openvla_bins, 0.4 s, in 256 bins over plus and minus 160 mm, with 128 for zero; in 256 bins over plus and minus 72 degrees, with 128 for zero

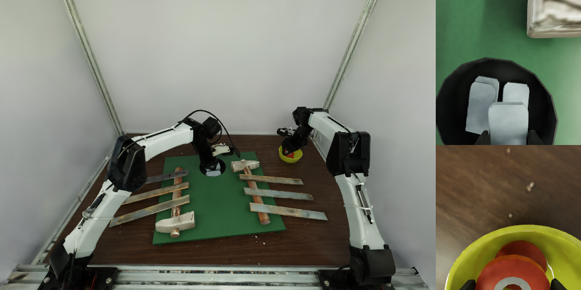R 355 33 936, -13 63 76, 86 -32 40, 56. L -24 91 833, 26 62 74, 22 71 -67, 29. Camera 665, 1 -77 -63

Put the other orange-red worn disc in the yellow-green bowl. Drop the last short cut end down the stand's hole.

128 131 129 127 128 128 113 128 128 128 128 128 128 34
